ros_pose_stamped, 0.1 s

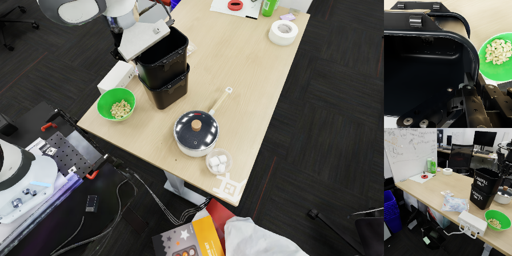R 475 -64 284, 11 15 -98, -98 16 -8, 8. Camera 210 -522 781, 34 29 -89, 64 -77 -1
pose: {position: {x: 0.4750, y: -0.0642, z: 0.2836}, orientation: {x: -0.646, y: 0.758, z: 0.024, w: 0.090}}
gripper: {position: 0.0076}

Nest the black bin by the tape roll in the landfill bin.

pose: {position: {x: 0.4773, y: -0.0635, z: 0.2629}, orientation: {x: -0.646, y: 0.758, z: 0.024, w: 0.091}}
gripper: {position: 0.0000}
